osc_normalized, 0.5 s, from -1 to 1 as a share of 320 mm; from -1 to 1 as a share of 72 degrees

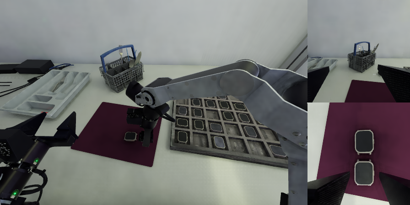R 271 48 40, 1 20 -98, 100 -5 0, 52. L 241 296 202, 100 1 -4, 1 -100 2, 88. Camera 32 8 481, 69 1 -73, 1 -100 -1

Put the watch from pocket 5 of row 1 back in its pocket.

[-0.001, 0.001, -0.042, 0.000, 0.000, 0.000, -0.12, 0.000, 0.000, 0.000, 0.000, 0.000, 0.000, -1.00]
